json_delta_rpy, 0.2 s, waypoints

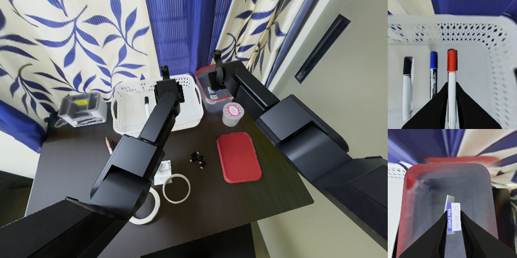R 723 -69 67, 51 15 -85, 30 -95 1, 24. L 651 121 50, 49 9 -87, 20 -98 1, 15. Base. Camera 220 24 553, 50 0 -86, 0 -100 0

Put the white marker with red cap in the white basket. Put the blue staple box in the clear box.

{"right": {"position": {"x": -0.8, "y": 1.8, "z": -2.3}, "rotation": {"roll": 0.1, "pitch": -0.3, "yaw": 0.3}, "grip": 0.12}, "left": {"position": {"x": 0.1, "y": 5.4, "z": -1.1}, "rotation": {"roll": 0.5, "pitch": 0.2, "yaw": 0.2}, "grip": 0.09}}
